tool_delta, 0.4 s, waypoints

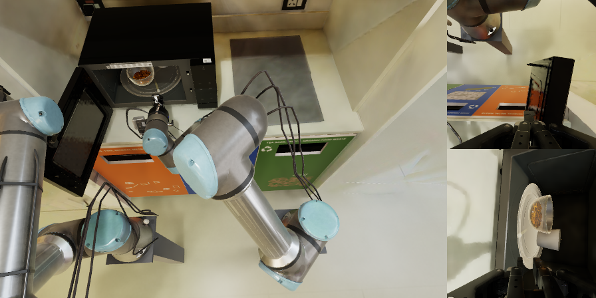R -270 780 635, -15 42 89, -7 -91 42, 18. L -529 632 357, 0 100 8, -100 0 -7, 0. Camera 921, -1 88 47, 100 2 0

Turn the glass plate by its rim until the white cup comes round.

R473482607492550478501 L500500500500500500499
